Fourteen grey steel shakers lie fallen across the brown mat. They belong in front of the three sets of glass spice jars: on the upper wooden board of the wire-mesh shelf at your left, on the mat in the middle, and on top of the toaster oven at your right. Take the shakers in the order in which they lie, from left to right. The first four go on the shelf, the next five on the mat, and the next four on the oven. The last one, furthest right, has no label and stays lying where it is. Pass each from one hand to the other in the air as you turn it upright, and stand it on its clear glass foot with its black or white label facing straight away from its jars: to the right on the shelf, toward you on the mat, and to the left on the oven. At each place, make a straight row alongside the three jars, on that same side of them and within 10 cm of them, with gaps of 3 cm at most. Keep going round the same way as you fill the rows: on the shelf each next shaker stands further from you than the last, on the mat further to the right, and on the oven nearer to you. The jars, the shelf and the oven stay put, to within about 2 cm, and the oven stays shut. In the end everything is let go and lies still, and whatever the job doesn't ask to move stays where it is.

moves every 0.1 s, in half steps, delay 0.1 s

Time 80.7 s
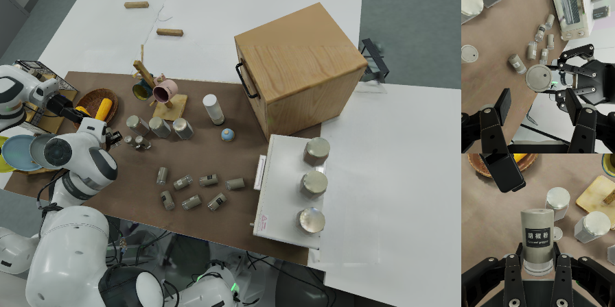C567 R346677341472583548588502548040e425597214 L335665350572555458535419454067e260601265

R492490514505494499490 L545520483499494502500
R494492513505494499490 L527506493499494502500
R495494511504496500490 L513496501499492502500
R497498510 L508490507499492502500
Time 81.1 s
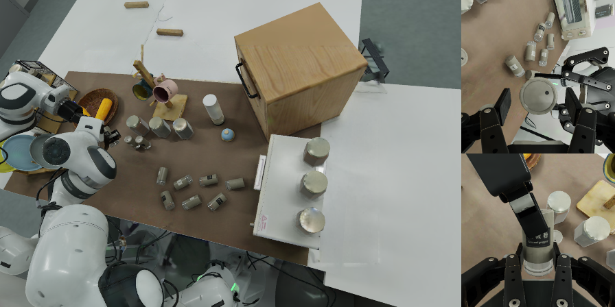C567 R345676342471582549587501550040e425597215 L341670346572555457535418454067e262601264

R499500506 L508490507499494502500
L508492507499494502500
L507494504
L507496504
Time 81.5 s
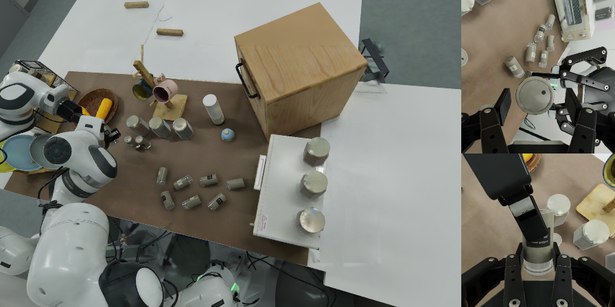C567 R345676343471582550586500551040e425598216 L342669347572555459537418455067e261600263

L503498502
hold
hold
hold
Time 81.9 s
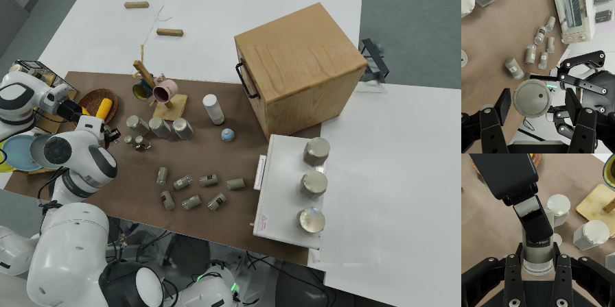C567 R344675343471582550586500551040e425598216 L342668347573555459538419456067e261600263

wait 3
L498506503
L496512507
L497512505500500500460
L497512505500500500460
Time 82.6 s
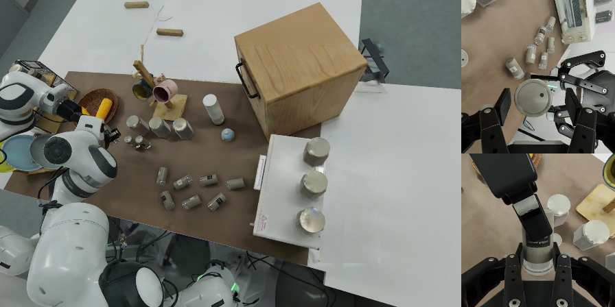C567 R344675343471582550586500551040e425598216 L342669347573555459538418456067e261600263

L499510506501502498460
L499508506501502498460
L501506503501502498460
L502506501501502498460
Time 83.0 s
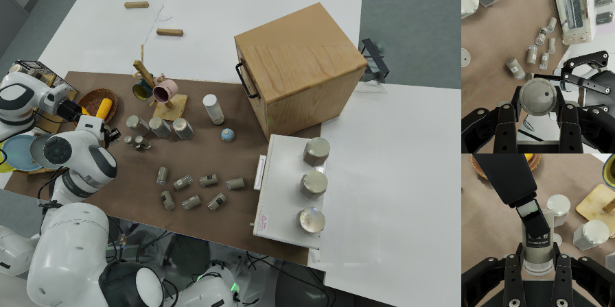C567 R345675343471582550586500550040e425598216 L341669348573556460538418457040e261600263

R499500497500500500528 L501506503501502498460
R499500497500500500528 L501506503
R507478485500500500528 L489490522
R515458472500500500523 L478474540
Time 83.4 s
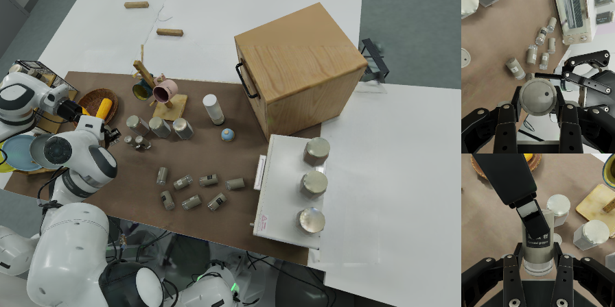C567 R345675343470581550586500550050e425597215 L341670348573555460538418456040e261600264

R540458445494502499511 L502482548516508500490
R568470419488506497500 L527498549534516502490
R591502401475516494500 L557528530559530507490
R605528396466524494500 L578554514577540512490
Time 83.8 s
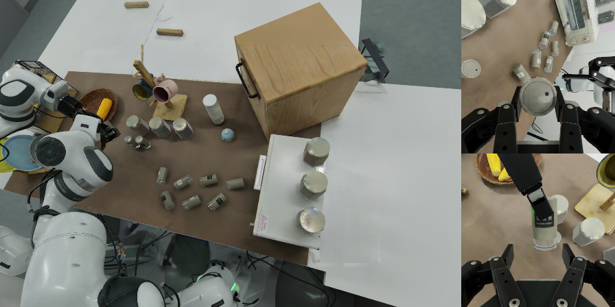C567 R349668337471583548588504548068e428596208 L343671354572560464534425443040e263601266

R610552396459532494500 L587568499587550518490
R607564401456538495500 L582572491591554520490
R601578411456542492500 L566580491589560523490
R594588419457544490500 L550584495586562524490
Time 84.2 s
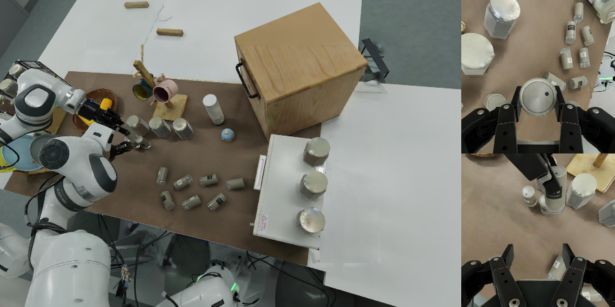C567 R361674324477590536593509535068e433595200 L356682354559577475522455413040e268602265

R582602430458546488500 L528590503576558525490
R573612441459546487500 L513596513566554526490
R557622455460548485500 L501608517543536517490
R545630471461548483500 L495616523526520511490
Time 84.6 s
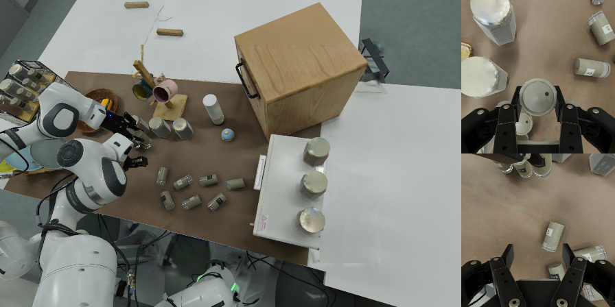C567 R372689313488598518599511511068e433595200 L363699354543590493494494400040e272603264

R532636486465544481500 L494606522513508506490
R523642497468540480500 L493590519507504504490
R517630503476530481500 L502562513
R513614510484520483500 L505538508
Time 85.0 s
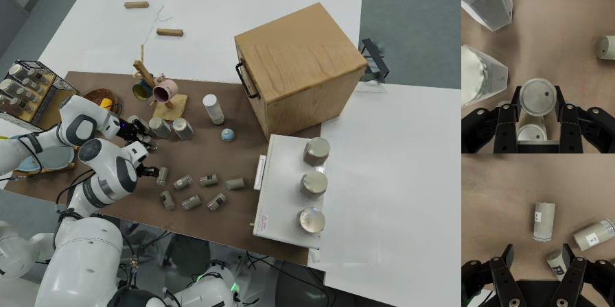C567 R375706310494600505600506493068e430596208 L361715356540592495490498400040e276605268

R508574517493512489500 L506514506
R506540518498508492500 L504498505
R500500500500500500500 L500500500500500500490
R500500500
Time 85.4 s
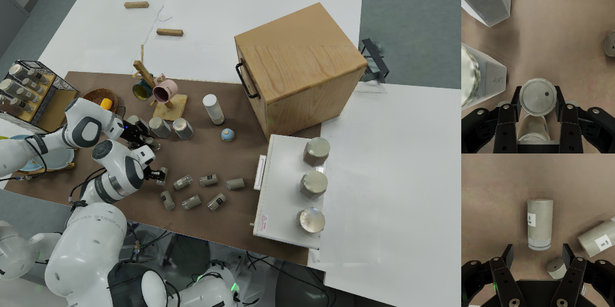C567 R375717309497600499599503487068e426597216 L362718356540592495490499401040e278607270

hold
R505504499
R507506500
R507506500
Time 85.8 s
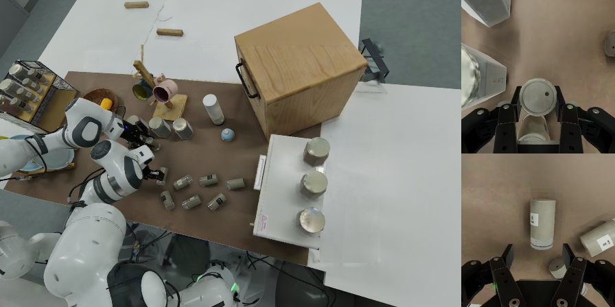C567 R374717310497600500599503488068e426597216 L362718356540592495490499401040e278607270

R507506500
R515528507499502495500 L500500500500500500514
R522552513501504491500 L500500500500500500512
R521568515501504491500 L500474500500500500512
R517576515501504491500 L500450500500500500509
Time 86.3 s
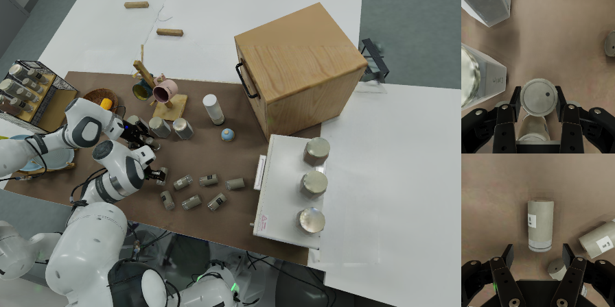C567 R375719310497600500599503487068e426598217 L362719356540592495490499401047e277606270

R511570509500504493500 L496424500500500500515
R508560507501504494500 L489404498498500499516
R508544507501504494500 L473398498492496498516
R508532507501504494500 L462400498487494494500
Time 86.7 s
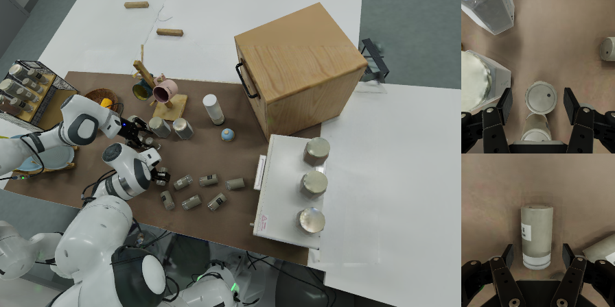C567 R376728311498600499599502487068e424599223 L363712357541591495489499401066e276605269

R507520504501504494460 L452406499478490489500
R507514504503504495460 L449410499471488482500
R507510504503502495460 L449414499466486479500
R507508504503502495460 L451416500465486477500
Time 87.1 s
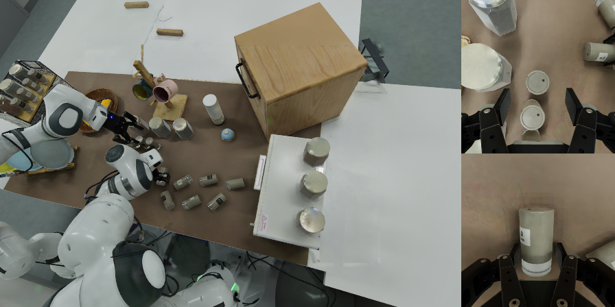C567 R376731311498600499599502487040e423600224 L356699357548587486494487401068e271603267

R507480504501502494460 L452416502463488475500
R508454502501502494460 L452416502463490475500
R507402504504500498460 L450418502462492477500
R506352501505496499490 L451418503462492477500
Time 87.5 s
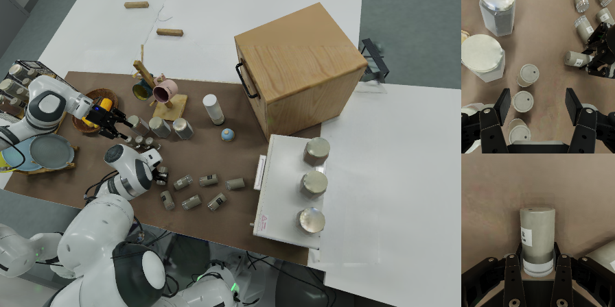C567 R376728312499600500599501487040e424599221 L348690357558577474498470405068e267603268

R498316508517482503490 L452422506461492479500
R491300511527466509490 L453426509460492481500
R469312528537454513490 L452428510458492481500
R449330542541446513490 L453430511457494483500
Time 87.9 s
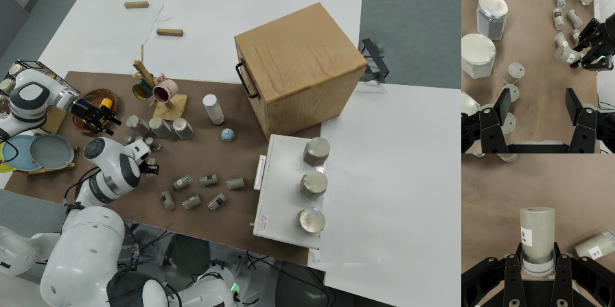C567 R374702316494599513600506499040e428596211 L340680357568564463497453412068e264604271

R418364565544444513490 L453428511455494485500
R394392590548444510490 L454428510455496485500
R379420607550444507490 L457426505457496486500
R372438619551446505490 L459424498460498490500
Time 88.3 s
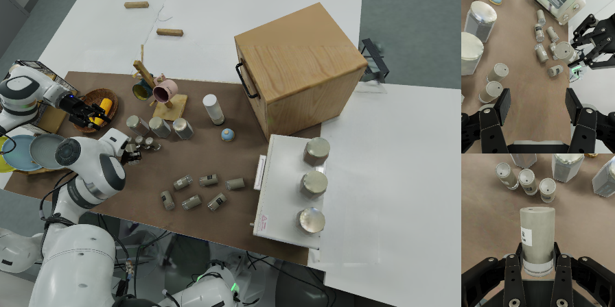C567 R362682327481592535596509528040e430596205 L334671357574549454494436423068e262605276

R386456611546454502490 L484442483467498492500
R404468601539462498490 L509458470475500494500
R437482569525476497490 L538484457483500497500
R461488544514486497490 L556502450488500500500
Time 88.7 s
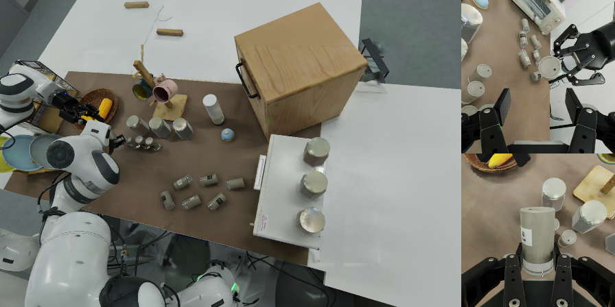C567 R349677338472584547589503546040e427596211 L332666355576540449491428431068e261606278

R479490527507492497490 L560512447492500502500
R485490517505494496490 L558514451495498504500
R490490513504494498490 L538504464498496503500
R491492511504496498490 L517494475498494503500
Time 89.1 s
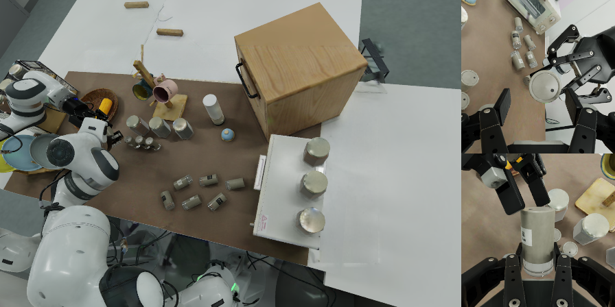C567 R346676342471582549587501549040e425597215 L342670349575537445488426434068e263606277

R492494509 L504486486499492502500
R493498508 L496482491499492502500
R497500505 L497482493499494502500
R500502504 L497484493501494503500
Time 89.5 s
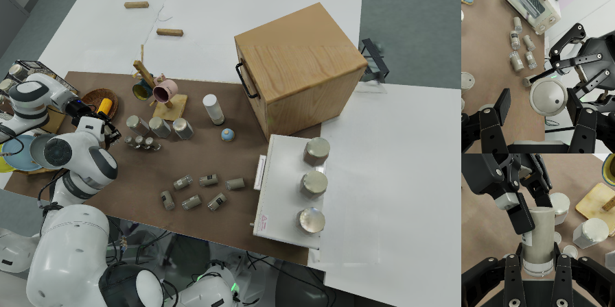C567 R345676342471582550586500550040e425597215 L342670348575537445489425434068e264606276

R503500502 L496486495501494503500
L496490495
L498494496
hold
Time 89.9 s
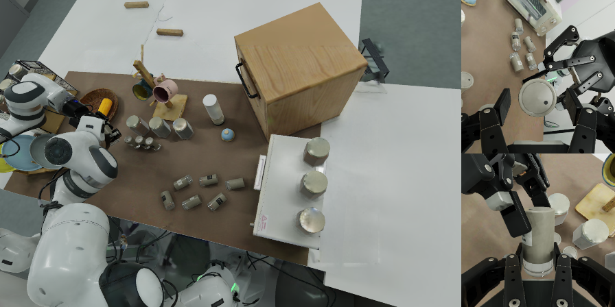C567 R345676343471582550586500550040e425597216 L342668347576538447491426434068e263604274

hold
L501504503
L502502504
L502502504
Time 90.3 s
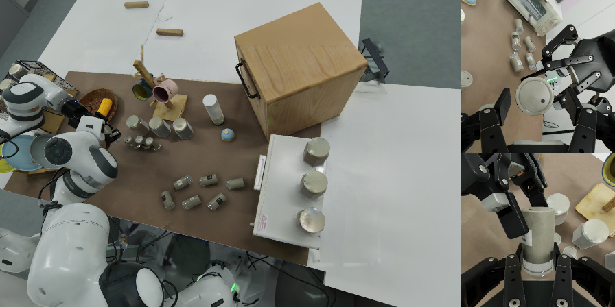C567 R345676343471582550586500550040e425597216 L342668346576538448492425434068e263604273

L502502504
L502502504
L501502505
L501502505
L501502505
L501502505
L501500505
L502500504
hold
R501504498
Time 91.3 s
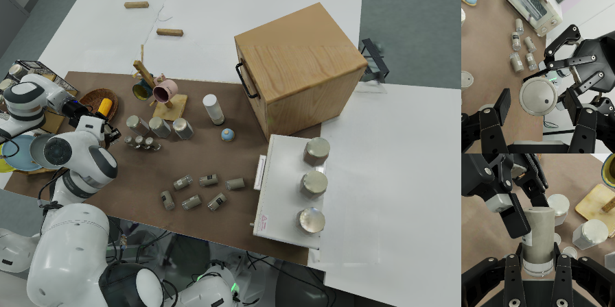C567 R345675343471581550586500550040e425597216 L342668347576538448492425434068e263604273

R501504498
R501504498
R501504498
hold
hold
